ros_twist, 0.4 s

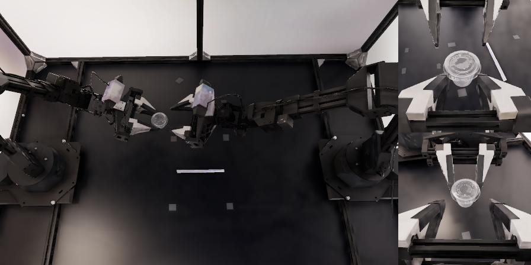R 115 77 147, 18 90 -39, 98 -20 -1, 59. L 121 123 115, -18 -92 -35, -98 19 1, 32. Camera -246 9 881, 40 -1 -92, -2 -100 0

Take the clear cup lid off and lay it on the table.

right_twist: {linear: {x: 0.008, y: 0.060, z: -0.017}, angular: {x: 0.00, y: 0.00, z: 0.00}}
right_gripper: {position: 0.056}
left_twist: {linear: {x: 0.000, y: 0.000, z: 0.000}, angular: {x: 0.00, y: 0.00, z: 0.00}}
left_gripper: {position: 0.022}
